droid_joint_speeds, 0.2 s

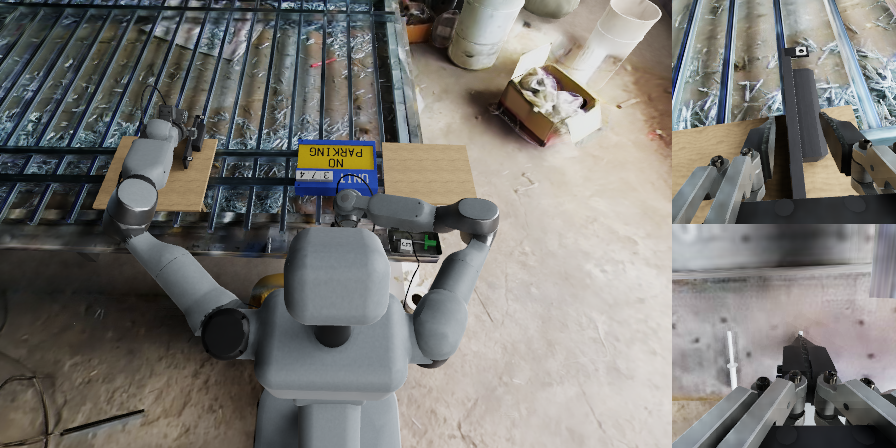R joints 22 60 -71 101 159 -13 74, 453 -36 14, 13 0 -99, -2 -100 0, 2. L joints 134 45 -71 -46 -111 24 9, 790 543 195, 71 9 -69, -1 -99 -14, 36. Camera -197 8 1206, 51 -1 -86, 2 -100 3

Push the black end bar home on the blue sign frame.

[0.00, 0.00, 0.00, 0.00, 0.00, 0.00, 0.00, 1.00, 0.00, 0.00, 0.00, 0.00, 0.00, 0.00, 0.00, 0.63]
